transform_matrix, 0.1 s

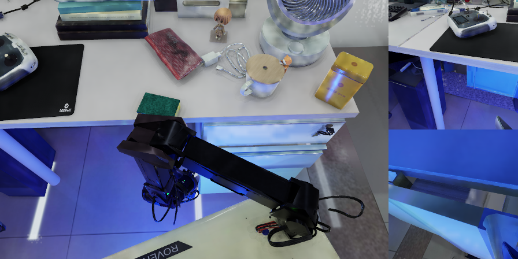R 276 -208 -239, 48 -73 -48, 27 -40 88, 87. L 235 301 108, 98 5 -21, 4 -100 -6, 87. Camera -38 -58 597, 48 -19 -86, -37 -93 0
right matrix: 0.836 0.269 0.479 0.276 0.549 -0.399 -0.734 -0.208 -0.006 0.876 -0.481 -0.239; gripper: 0.087
left matrix: 0.217 0.038 0.975 0.235 -0.049 -0.998 0.050 0.301 0.975 -0.058 -0.215 0.108; gripper: 0.087

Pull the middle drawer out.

right matrix: 0.833 0.274 0.481 0.287 0.554 -0.398 -0.731 -0.211 -0.008 0.875 -0.483 -0.243
left matrix: 0.217 0.038 0.975 0.235 -0.049 -0.998 0.050 0.301 0.975 -0.059 -0.214 0.108
